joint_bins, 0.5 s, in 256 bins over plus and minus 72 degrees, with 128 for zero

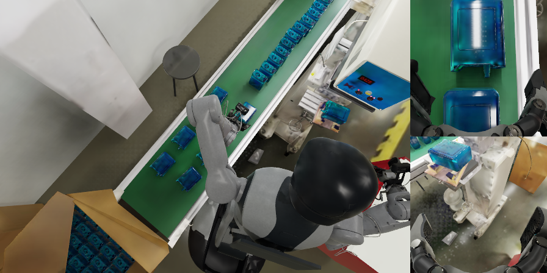R joints -95 -69 149 -118 -15 -47 73, 360 -452 239, 89 36 -28, 38 -93 1, 121. L joints 138 60 -93 -128 -45 18 41, 404 226 82, 70 -25 -67, -34 -94 0, 120. Camera -46 295 1290, 23 8 -97, 31 -95 0

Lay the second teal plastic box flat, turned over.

128 128 128 128 128 128 128 255 100 125 140 113 131 125 119 255
